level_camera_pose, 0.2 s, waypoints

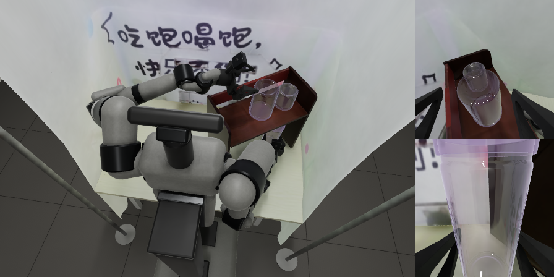R 306 995 662, 17 -11 98, 99 3 -17, 63. L 158 628 649, 95 26 16, 11 20 -97, 89. Camera 1112, 0 84 54, 100 0 0
R576749415517489598599503483063 L539657412595526516511520403089

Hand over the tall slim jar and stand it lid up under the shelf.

R579754424524499597597501476052 L532667412591534526524508403090
